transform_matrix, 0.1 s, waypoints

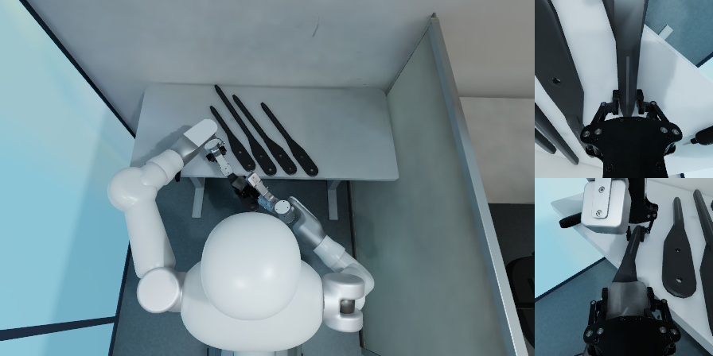R 445 92 22, 57 72 -40, 78 -63 0, 58. L 563 202 17, 13 -4 -99, -57 81 -11, 25. Camera -4 -19 1202, 38 0 -93, 5 -100 2
right matrix: 0.251 0.779 0.574 0.445 0.306 -0.626 0.717 0.092 0.918 -0.005 -0.396 0.022; gripper: 0.058
left matrix: -0.809 -0.573 0.131 0.563 -0.582 0.812 -0.037 0.202 -0.085 -0.106 -0.991 0.017; gripper: 0.025

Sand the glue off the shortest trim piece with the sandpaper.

right matrix: 0.254 0.772 0.583 0.426 0.316 -0.636 0.704 0.071 0.914 0.005 -0.405 0.022; gripper: 0.040
left matrix: -0.804 -0.579 0.131 0.563 -0.588 0.808 -0.037 0.201 -0.085 -0.107 -0.991 0.017; gripper: 0.011
